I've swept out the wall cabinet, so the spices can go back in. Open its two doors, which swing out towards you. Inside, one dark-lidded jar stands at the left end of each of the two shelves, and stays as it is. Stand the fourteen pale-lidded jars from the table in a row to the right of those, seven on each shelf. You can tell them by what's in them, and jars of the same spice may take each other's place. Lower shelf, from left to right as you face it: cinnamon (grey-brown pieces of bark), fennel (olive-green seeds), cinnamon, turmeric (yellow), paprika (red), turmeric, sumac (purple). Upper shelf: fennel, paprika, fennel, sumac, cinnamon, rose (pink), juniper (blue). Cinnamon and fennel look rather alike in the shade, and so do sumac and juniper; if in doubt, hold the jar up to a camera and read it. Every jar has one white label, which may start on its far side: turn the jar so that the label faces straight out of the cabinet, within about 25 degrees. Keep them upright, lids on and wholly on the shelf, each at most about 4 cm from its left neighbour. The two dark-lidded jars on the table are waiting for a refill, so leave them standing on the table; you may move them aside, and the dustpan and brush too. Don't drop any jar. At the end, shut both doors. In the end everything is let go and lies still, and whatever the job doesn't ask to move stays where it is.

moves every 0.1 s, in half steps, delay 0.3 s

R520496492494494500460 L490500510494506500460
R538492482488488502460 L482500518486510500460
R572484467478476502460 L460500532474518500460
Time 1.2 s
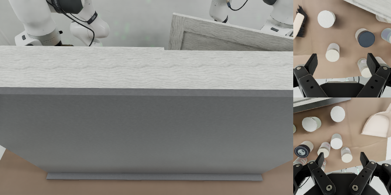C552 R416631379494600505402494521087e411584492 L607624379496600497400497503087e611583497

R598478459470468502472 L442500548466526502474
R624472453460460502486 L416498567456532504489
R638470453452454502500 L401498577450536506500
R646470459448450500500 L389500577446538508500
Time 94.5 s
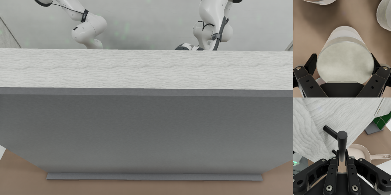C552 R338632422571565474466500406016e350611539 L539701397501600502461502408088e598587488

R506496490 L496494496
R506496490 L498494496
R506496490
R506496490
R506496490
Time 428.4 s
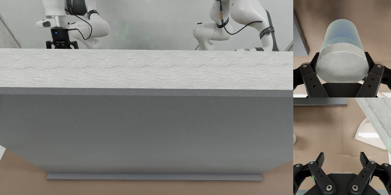C552 R398653420500588453400500501086e393604571 L610687370522598501497500600077e609587483

L336462465502400498490
L336466465502398498490
L338470465502398498490
L340482467502398498490
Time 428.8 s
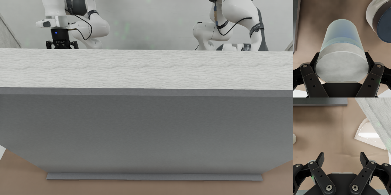C552 R398653420500588453400500501086e393604571 L590680372519598510455500590077e604589480

L342490471502398498490
L344506475502398498490
L344520479502398498490
L346536485502398496490
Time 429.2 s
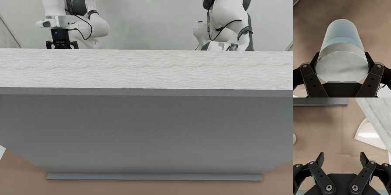C552 R398653420500588453400500501086e393604571 L564675371511598519415499553077e597595471

L350550491502398496490
L360562491500404498490
L368572489498410498490
L390574491498422498490
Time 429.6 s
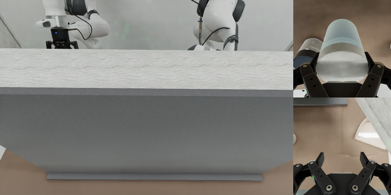C552 R398653420500588453400500501086e393604571 L540678372499597523400499501077e591602465

L410574493498432498490
L434564494498446498490
L450554494498458500490
L472534492498472500490
